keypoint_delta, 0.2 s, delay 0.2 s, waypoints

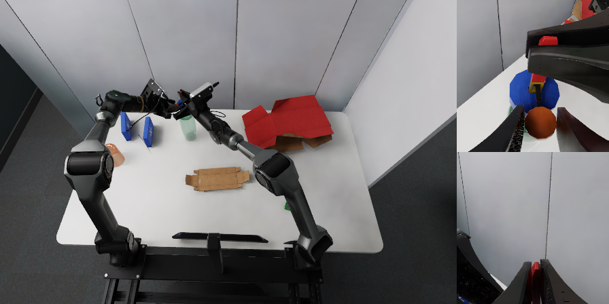R -172 698 671, -65 -4 76, 76 -2 65, 5. L -205 734 646, 69 57 46, 64 -16 -75, 24. Camera 978, 0 86 51, 100 0 0

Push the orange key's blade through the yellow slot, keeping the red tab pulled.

R501500501502505502494505495 L500504502486504517516497481
